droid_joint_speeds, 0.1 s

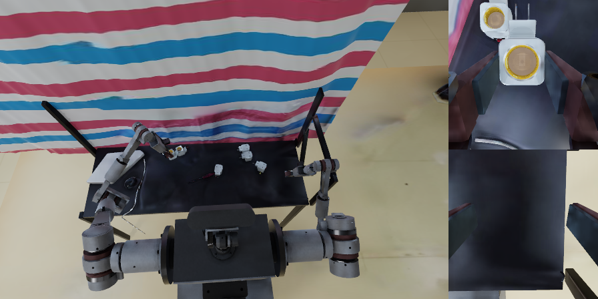R joints 114 -71 -82 -117 21 126 3, 398 -406 87, 28 -1 -96, -1 -100 1, 78. L joints -126 -71 127 -103 -46 104 18, 556 262 113, 9 -25 -96, -92 -40 2, 37. Camera -92 0 1314, 48 -3 -88, -6 -100 0

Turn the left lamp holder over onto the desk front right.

[0.00, 0.00, 0.00, 0.00, 0.00, 0.00, 0.00, 0.01, 0.62, -0.48, -0.49, -0.16, -0.55, -0.39, -0.53, 1.00]
